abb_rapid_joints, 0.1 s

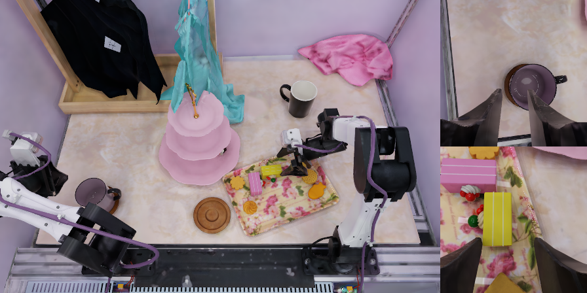R joints 1 104 56 -46 -61 -99, 282 -168 43, -5 88 -48, 99 9 6, 60. L joints 68 62 61 -73 52 64, 175 432 206, 79 -13 -60, -11 -99 8, 29. Camera -180 -23 954, 50 4 -86, 1 -100 -5
T_ROB_R: MoveAbsJ [1.2,104.0,56.0,-46.2,-60.7,-98.8], vmax, fine, tool0;
T_ROB_R: g_MoveTo 60.1;
T_ROB_L: MoveAbsJ [67.8,62.4,61.1,-72.7,51.6,63.7], vmax, fine, tool0;
T_ROB_L: g_MoveTo 29.4;

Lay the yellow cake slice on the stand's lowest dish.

T_ROB_R: MoveAbsJ [2.5,106.6,54.1,-43.6,-60.7,-97.1], vmax, fine, tool0;
T_ROB_R: g_MoveTo 59.1;
T_ROB_L: g_MoveTo 29.8;
